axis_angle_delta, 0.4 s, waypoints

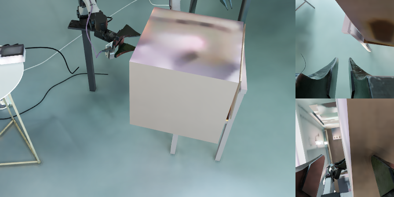R 485 126 877, 27 95 -17, -11 -14 -98, 87. L 49 598 865, 81 37 -45, 17 -89 -42, 19. Camera 1708 303 1802, -68 -6 -73, -12 99 4

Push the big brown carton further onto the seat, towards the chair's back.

right position: -0.1 2.6 -2.3; rotation: -0.53 0.80 0.28 4.1
left rotation: -0.47 0.03 -0.88 0.1; gripper: 2.0
